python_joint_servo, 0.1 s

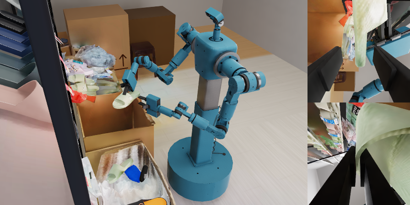R joints 136 -96 63 88 41 -67 -98, 603 -65 1006, 49 77 -40, -35 -24 -90, 4. L joints -87 -103 131 -109 -27 32 -56, 504 -31 956, 57 -82 -1, 2 0 100, 42. Torso joints 246. Base. Camera 883 1467 1992, -25 -79 -56, -95 30 0
right.servo_j([2.372, -1.678, 1.099, 1.531, 0.708, -1.163, -1.705])
right.gripper.move(0.004)
left.servo_j([-1.526, -1.795, 2.283, -1.904, -0.467, 0.557, -0.975])
left.gripper.move(0.042)
torso.move(0.246)
base.move(0.000, 0.000, 0.000)

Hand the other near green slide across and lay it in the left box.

right.gripper.move(0.000)
left.servo_j([-1.580, -1.790, 2.316, -1.840, -0.434, 0.521, -1.055])
left.gripper.move(0.043)
